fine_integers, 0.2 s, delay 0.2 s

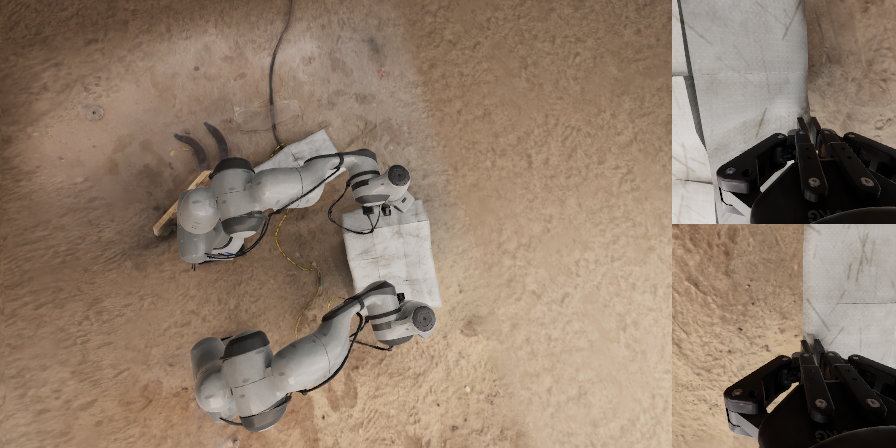R 639 -195 186, -1 -1 -100, 11 99 -1, 9. L 680 218 188, 0 0 -100, 10 99 0, 9. Camera 431 -49 1406, 4 18 -98, 98 -22 0
63897,-19469,18561,-1717,-31248,111,872,68003,21793,18836,-1647,-31365,-74,865

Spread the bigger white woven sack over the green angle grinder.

63927,-19048,17304,-1776,-31267,13,0,68113,21577,17602,-1677,-31413,-11,0
